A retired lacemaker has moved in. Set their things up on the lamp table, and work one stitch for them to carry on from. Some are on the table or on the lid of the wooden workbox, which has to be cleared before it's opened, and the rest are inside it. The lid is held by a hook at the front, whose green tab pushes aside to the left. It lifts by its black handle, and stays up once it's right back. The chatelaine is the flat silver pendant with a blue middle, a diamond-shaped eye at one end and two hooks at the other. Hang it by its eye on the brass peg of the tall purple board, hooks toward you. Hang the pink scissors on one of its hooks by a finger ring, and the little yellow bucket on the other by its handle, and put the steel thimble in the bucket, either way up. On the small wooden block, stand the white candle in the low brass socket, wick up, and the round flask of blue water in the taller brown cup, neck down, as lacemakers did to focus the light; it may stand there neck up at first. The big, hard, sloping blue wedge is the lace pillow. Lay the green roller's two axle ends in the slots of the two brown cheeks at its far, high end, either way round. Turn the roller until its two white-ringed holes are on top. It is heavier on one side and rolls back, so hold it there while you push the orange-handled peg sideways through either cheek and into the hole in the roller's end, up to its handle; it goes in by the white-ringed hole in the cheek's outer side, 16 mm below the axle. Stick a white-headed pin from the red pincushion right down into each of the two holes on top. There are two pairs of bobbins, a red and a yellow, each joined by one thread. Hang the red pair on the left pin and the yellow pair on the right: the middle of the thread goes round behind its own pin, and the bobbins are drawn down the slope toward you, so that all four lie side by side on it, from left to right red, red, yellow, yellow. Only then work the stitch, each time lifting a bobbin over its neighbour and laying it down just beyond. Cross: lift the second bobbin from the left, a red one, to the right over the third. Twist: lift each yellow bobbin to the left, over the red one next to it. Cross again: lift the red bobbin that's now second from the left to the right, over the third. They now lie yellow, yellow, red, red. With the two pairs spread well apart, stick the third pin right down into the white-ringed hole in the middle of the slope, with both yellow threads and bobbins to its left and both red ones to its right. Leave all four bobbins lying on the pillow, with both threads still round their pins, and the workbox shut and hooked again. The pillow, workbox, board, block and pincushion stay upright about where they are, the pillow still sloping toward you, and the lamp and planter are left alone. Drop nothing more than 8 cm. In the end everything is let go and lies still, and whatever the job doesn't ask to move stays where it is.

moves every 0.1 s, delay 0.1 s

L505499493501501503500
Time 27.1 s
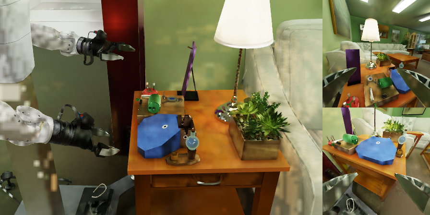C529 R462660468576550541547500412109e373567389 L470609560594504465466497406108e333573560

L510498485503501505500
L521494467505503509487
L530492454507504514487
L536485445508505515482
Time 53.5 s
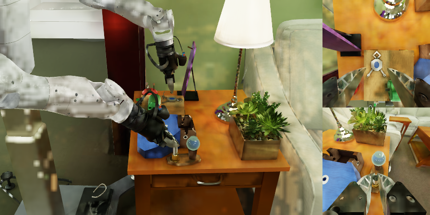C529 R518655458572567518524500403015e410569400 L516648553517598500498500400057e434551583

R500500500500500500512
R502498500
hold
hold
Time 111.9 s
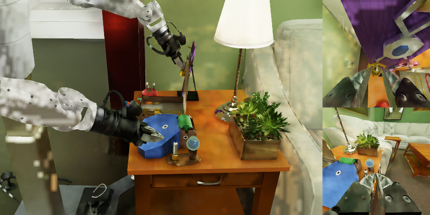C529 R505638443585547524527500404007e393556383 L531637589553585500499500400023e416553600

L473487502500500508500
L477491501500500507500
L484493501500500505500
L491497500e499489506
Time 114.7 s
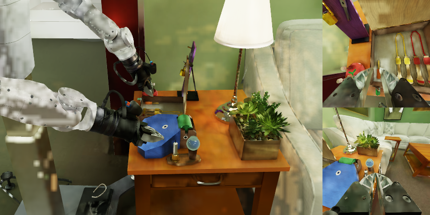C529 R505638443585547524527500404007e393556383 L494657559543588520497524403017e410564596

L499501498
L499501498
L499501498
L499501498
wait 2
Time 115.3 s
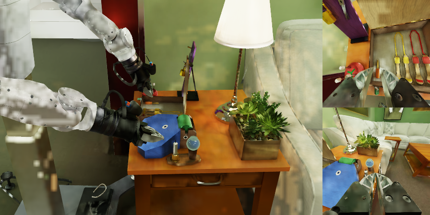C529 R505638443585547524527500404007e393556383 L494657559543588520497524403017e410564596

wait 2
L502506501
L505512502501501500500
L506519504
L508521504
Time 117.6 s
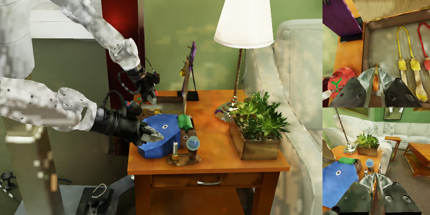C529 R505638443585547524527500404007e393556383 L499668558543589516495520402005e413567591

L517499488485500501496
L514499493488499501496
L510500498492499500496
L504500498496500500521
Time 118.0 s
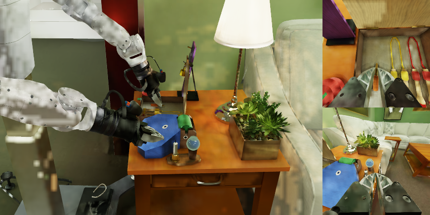C529 R505638443585547524527500404007e393556383 L504668554542591500495502400005e414565592

L502500501499500500521
L501500500500500499515
hold
hold
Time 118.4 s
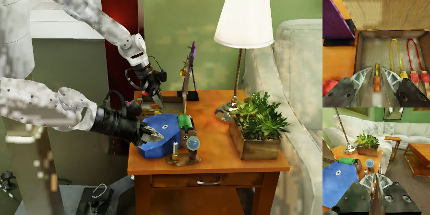C529 R505638443585547524527500404007e393556383 L505668554542591498495500400024e414565593

hold
hold
L495500500500500497500
L490500500500500494500
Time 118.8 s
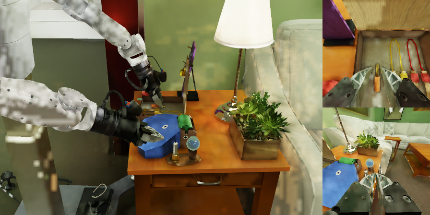C529 R505638443585547524527500404007e393556383 L505668554543590498495500400024e413565593

L481501500499500492500
L476501500499500490500
L478503500500500492500
L483504498500501496500
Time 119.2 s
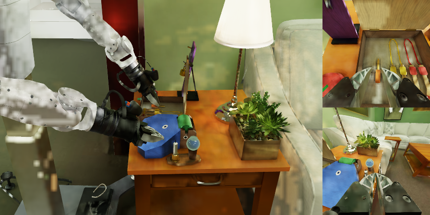C529 R505638443585547524527500404007e393556383 L500667554555583498496500400024e406564598

L492502498
L497501500
hold
hold
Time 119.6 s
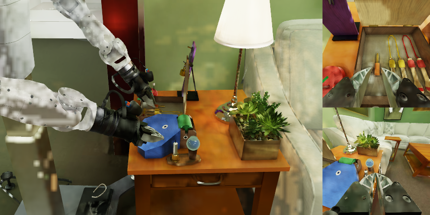C529 R505638443585547524527500404007e393556383 L497668554557582497495500400024e403564599

L500501500
L499502499500501500500
L499502500
L499502500500502500500
L500502500500501500481
L500501501500500500481
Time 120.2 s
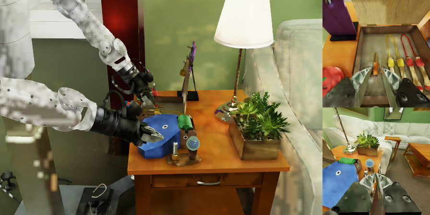C529 R505638443585547524527500404007e393556383 L497668554557582496493500400020e403564599

L500500500500500500491
L500500500500500500495
L500500500500500500495
L500500500500500500495
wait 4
R506501508500501500500 L502490499
R511502515500502499500 L504480499500502499490
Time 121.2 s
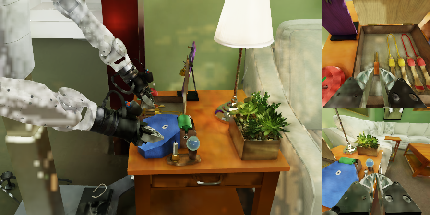C529 R505638444585547523526500403007e393558384 L496668554557582496493500400011e403563600

R525503532501502497500 L513472492504514494490
R535506543502503496500 L518471486509525490490
R541506553502503495500 L517479480511532489490
R542507554502503495500 L517486480512535488490
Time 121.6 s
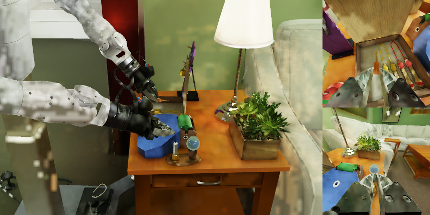C529 R516640456588543520522500403007e401567394 L501658549563577487469510406011e404559602

R542508554502503496500 L518491481513535487490
R541507552502504496500 L519491481513534487490
R535507544502503496500 L521492477513535487490e514500493
R529509537501502497500 L523493474512535486490e517504488
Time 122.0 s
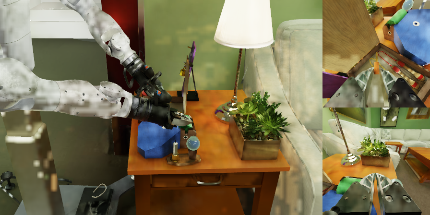C529 R532642477591537517518502402007e412577414 L508654540564569467430535438011e410555602

R518511521 L528497469512534487490
R510510513500501499500 L531501464512533487490
R504507503 L531505466509525490490
R501502502 L527510474507517493490
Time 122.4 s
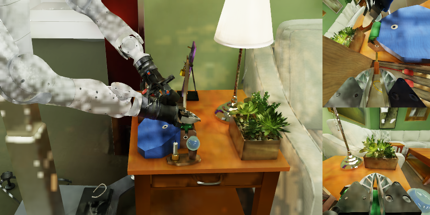C529 R538646484593535515516502401007e418580427 L518654525555565448419556483011e419558594

L519511484504508496490
L513510491
L506506498
L503501499
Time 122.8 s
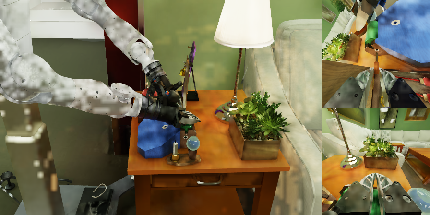C529 R538647485593535515515502401007e418580428 L524658519553565445420560495011e427561585

hold
hold
L501499498
L501499498
hold
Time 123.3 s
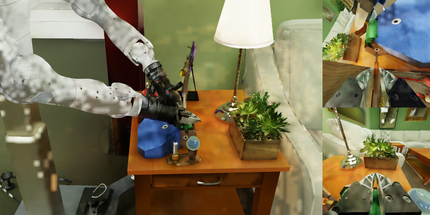C529 R539647485593535515516502401007e418580428 L525658519553565445420560495011e427561584

hold
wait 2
R499502500
R499504499
R499507499
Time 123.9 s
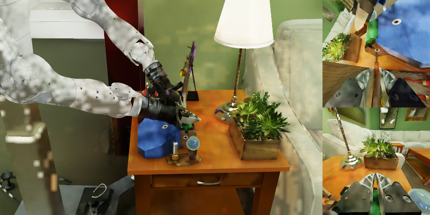C529 R539646485593534515516502401007e418580428 L525658519553565445420560495011e427561584

R498508499
R498508499
R497508499
R497508499
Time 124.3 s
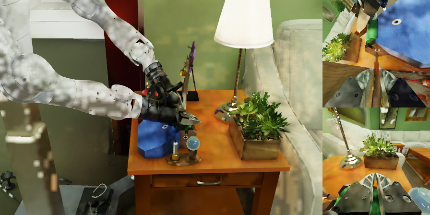C529 R539648484593534515516502401007e418580429 L525658519553565445420560495011e427561584

R497508500
R497507500
R497507500
R500500500500500500500
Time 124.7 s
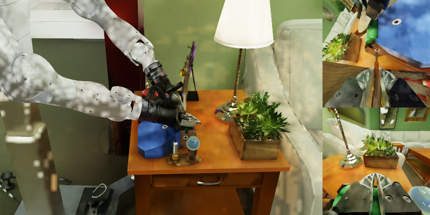C529 R539649484593533515515502401007e418580430 L525658519553565445420560495011e427561584

hold
hold
R500502498
R500502498
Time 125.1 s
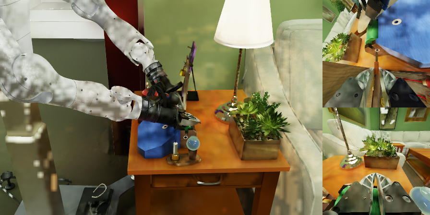C529 R539649485593533515516502401007e418580430 L525658519553565445420560495011e427561584

R500502498
R499504499
R498505499
R497505500
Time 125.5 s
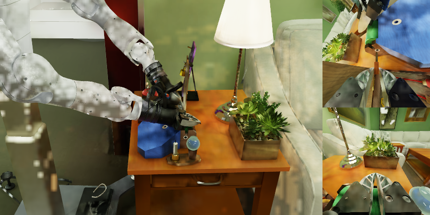C529 R539649485593533515516502401007e418580430 L525658519553565445420560495011e427561584

R495505500
R493505499
R490504500
R489504499
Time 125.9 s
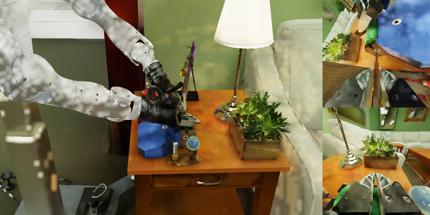C529 R538649484593533515515502401007e418581430 L525658519553565445420560495011e427561584

R489505499
R489505499
R489505499
R489505499
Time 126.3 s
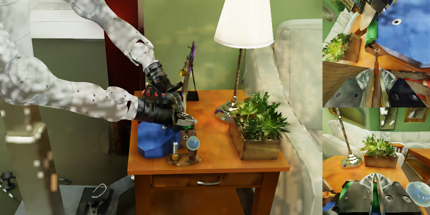C529 R535648484593532515515502401007e416581428 L525658519553565445420560495011e427561584

R489505500
R489505500
R491506500
R492506500
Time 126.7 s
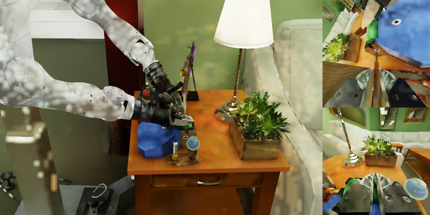C529 R533648484593532515515502401007e415581426 L525658519553565445420560495011e427561584

R491506499
R491506499
R493506500
R494506500
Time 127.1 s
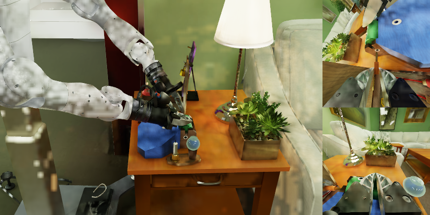C529 R531648484593532515515502401007e414581425 L525658519553565445420560495011e427561584

R495506500
R495507500
R496507500
R496507500
R496506500
R496506499
R496506500
R496505500
R496505500
R496505500
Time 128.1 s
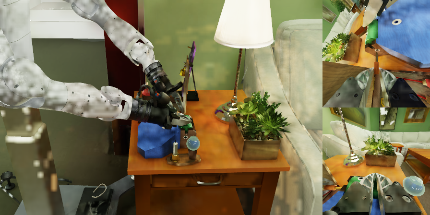C529 R531648484593532515515502401007e414581424 L525658519553565445420560495011e427561584

R496505500
R497505500
R497505500
R497504500
R496504500
R496504500
R495504500
R495503500
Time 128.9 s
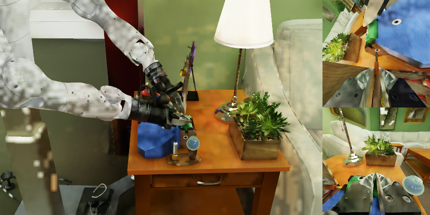C529 R531648484593533515515502401007e414581424 L525658519553565445420560495011e427561584

R495503500
R496503500
R497503500
R497504500
